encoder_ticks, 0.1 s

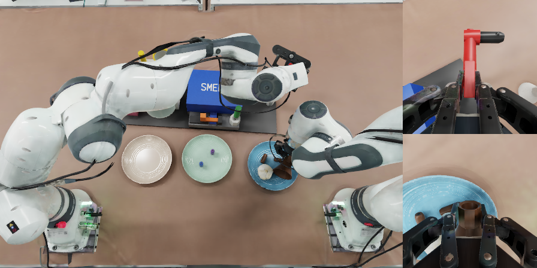R joints 24 -8 27 -168 14 152 71, 171 -304 39, -17 -8 -98, -50 -85 16, 34. L joints -54 48 -18 -69 57 144 -65, 428 -255 224, 55 -37 -75, -56 -83 0, 14. Camera -81 26 1034, 34 1 -94, 0 -100 -1
2321,1962,2360,132,2212,3780,2850,34,1438,2591,1839,1260,2695,3682,1306,14

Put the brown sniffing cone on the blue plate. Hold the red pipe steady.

2320,1962,2362,132,2212,3780,2850,0,1438,2591,1839,1260,2695,3682,1306,0
